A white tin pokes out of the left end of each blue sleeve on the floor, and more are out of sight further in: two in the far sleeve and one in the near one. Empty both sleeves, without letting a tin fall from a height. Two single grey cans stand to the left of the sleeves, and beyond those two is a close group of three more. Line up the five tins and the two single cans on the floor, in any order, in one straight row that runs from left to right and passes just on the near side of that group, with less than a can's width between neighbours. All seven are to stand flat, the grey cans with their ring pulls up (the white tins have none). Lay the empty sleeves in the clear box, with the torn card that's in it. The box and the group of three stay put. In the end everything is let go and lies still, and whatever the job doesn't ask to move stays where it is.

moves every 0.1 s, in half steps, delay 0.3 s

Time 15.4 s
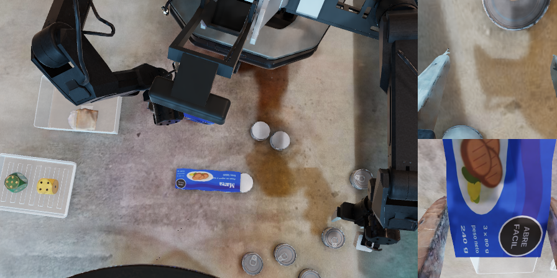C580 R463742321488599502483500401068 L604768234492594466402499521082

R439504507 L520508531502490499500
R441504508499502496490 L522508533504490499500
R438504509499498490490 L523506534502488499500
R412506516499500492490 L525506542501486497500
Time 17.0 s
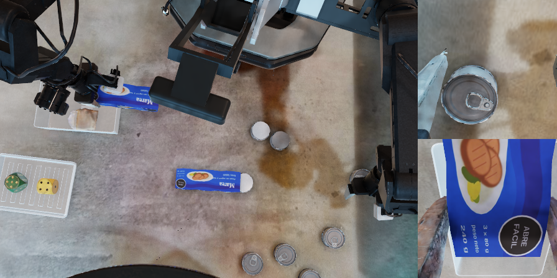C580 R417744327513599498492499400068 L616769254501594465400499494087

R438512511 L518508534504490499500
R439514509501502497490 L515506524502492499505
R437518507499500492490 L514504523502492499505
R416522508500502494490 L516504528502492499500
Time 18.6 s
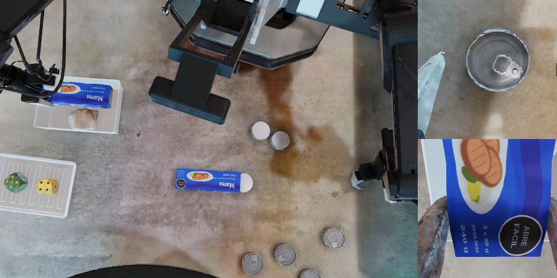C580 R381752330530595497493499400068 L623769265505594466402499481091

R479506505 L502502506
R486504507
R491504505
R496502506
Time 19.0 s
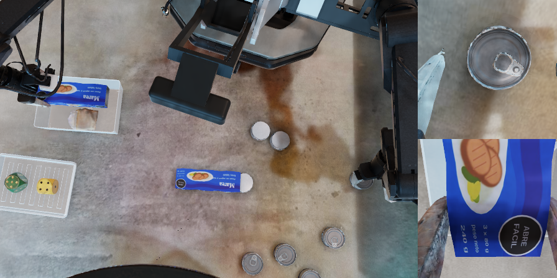C580 R379753330531595498494500400068 L623770265506594466402499480091

R498502505
R498502505
R495502504
R495502504
R497502503
hold
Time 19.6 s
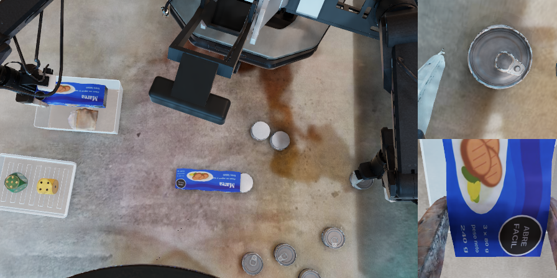C580 R377753330531595498494500400068 L623770265506594466402499480091

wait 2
R501522502 L499510498
R501544504 L499520498
R503566509 L498528501
R506578511 L496532499
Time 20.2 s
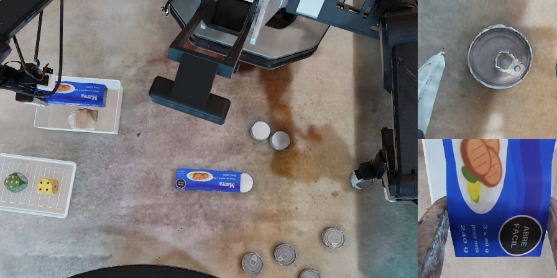C580 R377753331531595498493500400068 L623770266506594466402499480091

R505554507 L493524498
R505546507 L493522498
R502550506 L495524498
R501552504499496498490 L494528500
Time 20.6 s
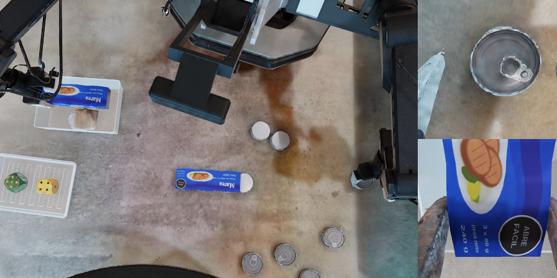C580 R377763332531595498493500400068 L624773266507594466402500479091

R507548513 L494530502
R503536509 L496526499500500500495
R503526503 L496522499500500500495
R503514497500498500514 L494514500501502502460
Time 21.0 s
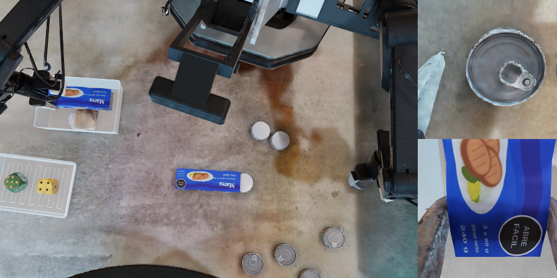C580 R377773334531595498494499400068 L624778265507594466402500479091

R503506497500498500509 L494506500501502502460
R501502497501500502507 L495502498500500500460
L496502499500500500460
L496502499501502502460
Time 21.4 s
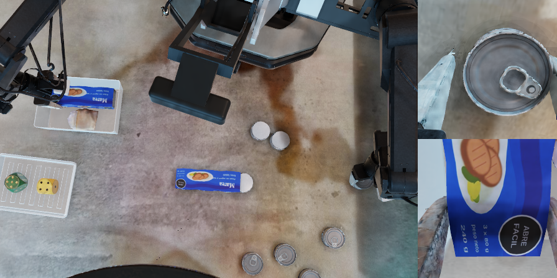C580 R377778335532595498495500400073 L624781266507594466402500479069

R503500497 L496502499501502502460
R502472495 L496484499
R501446496 L497466499
R497414492 L497446491
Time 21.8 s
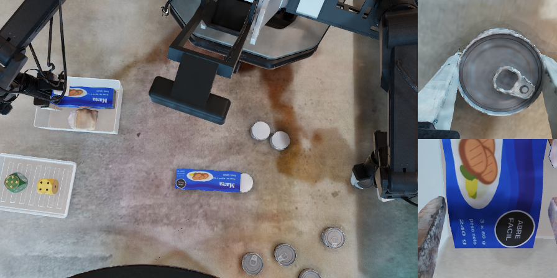C580 R377778335531595499495500400077 L624781266507594466402500479064

R494396494 L498436482
R495410498 L501442474
R497430499 L501454474
R501464502 L501474485
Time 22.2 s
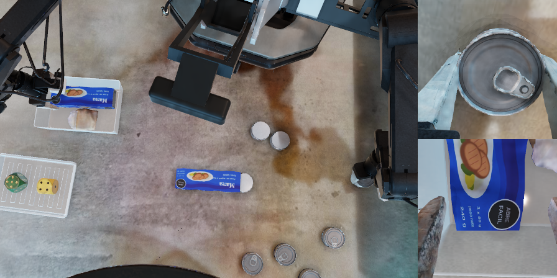C580 R377767333531595498496500400077 L622776266506594468402500479064

R503488508 L504488492
R502500506 L506496498
R502500506 L504496499
R502500506 L504496499
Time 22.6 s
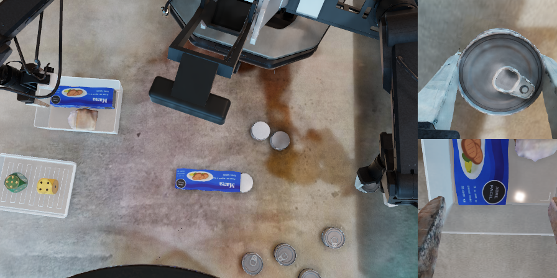C580 R377756332530595498496499400077 L622769262507594466402499479064

R502500506 L504496499
L504496499
hold
hold
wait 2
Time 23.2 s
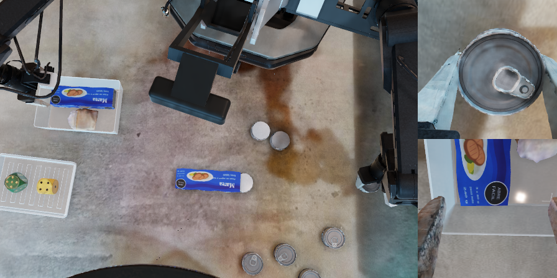C580 R377756332530595498495499400077 L622769262507594467402500479064

L495500474500496500490
L493498450500492500490
L485496421497490499490
L483494409496492499490
L478496414496492501490
L481496417496490501490
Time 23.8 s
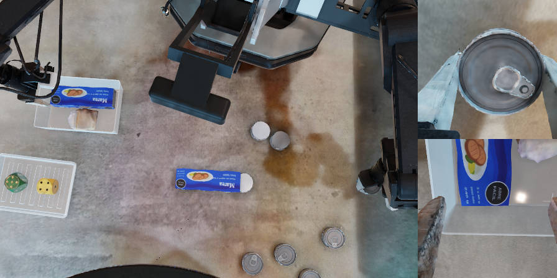C580 R377756333531595498495499400077 L623769259509595470403501475064

L482498419497490499490
L479498416496492499490
L478496414496492501490
L481496416498490501490
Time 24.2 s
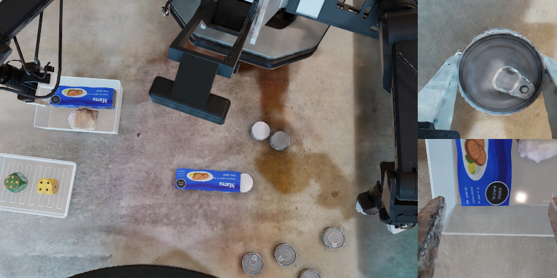C580 R377756333531595498495499400077 L621768244511595469405501468064

L481496416496490501490
R512500492 L478500414496492501490
R526500482498500501500 L481508417497490499490
R529500479 L485512433497492499490
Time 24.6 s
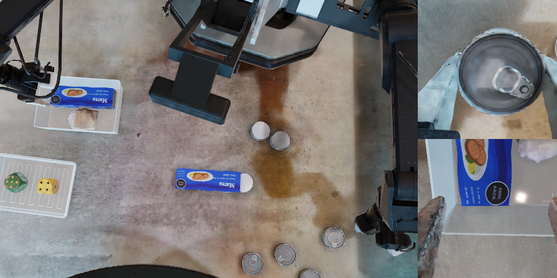C580 R377756333531595498495499400077 L619768231513595470408501462064

R542498464494498502500 L488536460
R552498456495498504500 L490560478500498500490
R567498451494498502500 L494566496
R569498448492498503500 L495560504
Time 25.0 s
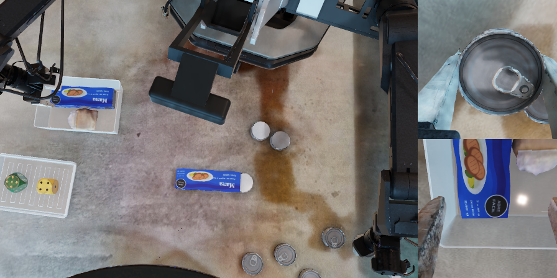C580 R381756332532595498494500400077 L616767215515594469410500456064

R547498464494498502500 L497536503
R549498464 L494520496
R552498461495500504500 L492512494
R550498461494498502500 L492512496
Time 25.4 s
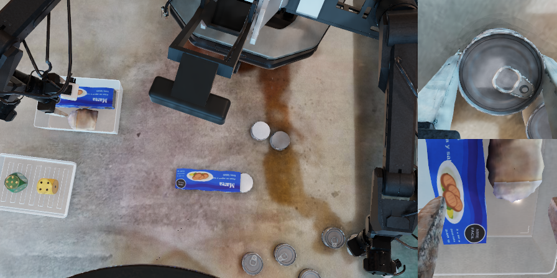C580 R393756324530595495494497400077 L616779214516594471411501455064

R552496461494496502505 L494508500499498503516
R553498458495500504505 L496506501500498500516
R551498463494498500500 L497506503500500500514
R552496462494498500500 L497482503
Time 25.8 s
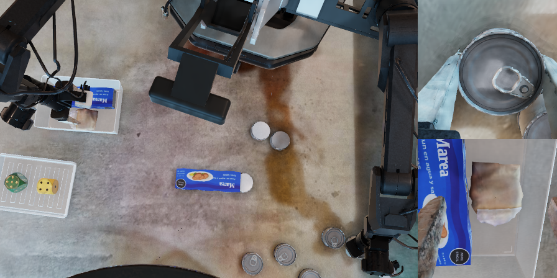C580 R401756318529596494494495400077 L615780213515594469411500455064

R554498460495500504500 L496458506
R550496461494498502500 L496456501
R548496462494498500500 L484452510
R546498463 L476452534
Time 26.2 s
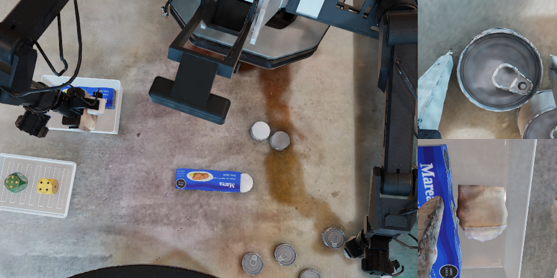C580 R410756312526596492494493400081 L615779213516594470411500455078

R550498461494500502500 L472456548
R552498461494498500505 L463474551
R547496460494500502505 L453492559
R552498461494500502500 L449504571
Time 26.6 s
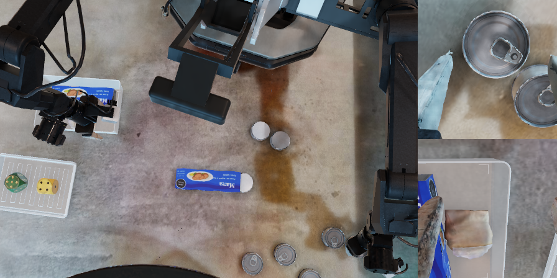C580 R420756306525596490494491401081 L613770217515594469411500455078

R553500458492500503500 L450508575504500501505
R550502457492500503500 L451506572503500501505
R551502459494500500500 L449502567
R552506461496500499500 L449502567
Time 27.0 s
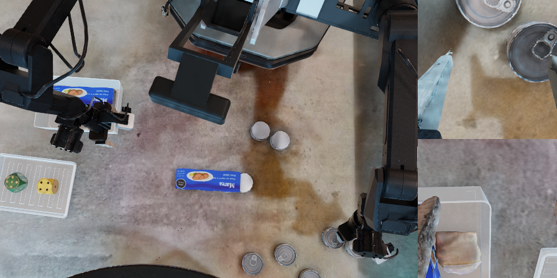C580 R429756301524596489494490401085 L605767227516594469411500455079

R552508461494500502500 L450504569
R554506460494500502500 L450504569
R554508462496500499505 L450504569
R552508461494500500505 L450504569
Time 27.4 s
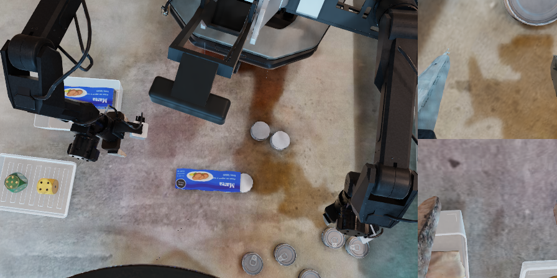C580 R438757294522596485494486401085 L597768240516594469411500455082

R551508463 L449504571
R553508464496500501500 L449506573503500501505
R552508462 L452508574504500501505
R554508462494500502500 L452506574
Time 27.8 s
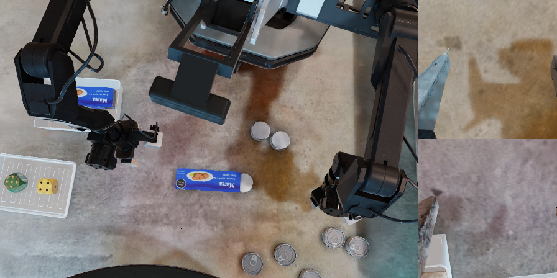C580 R447759287521596483494483402090 L588768251515593468411499455082

R552510462494500502500 L451506572
R555510464 L450506575
R552508462496502501500 L452506574
R552508461494502502505 L452506574
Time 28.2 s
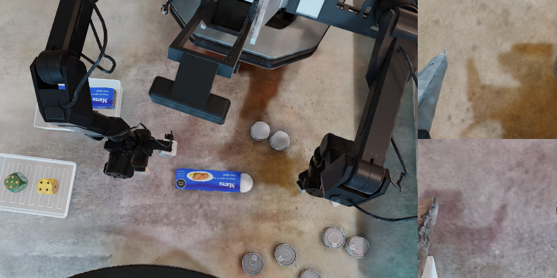C580 R456761281520596481495481402090 L579768263516593468411499454087

R552508462494500500505 L452506574
R551508465 L452506574
R544506470496502501500 L454504569
R539504471 L460504561
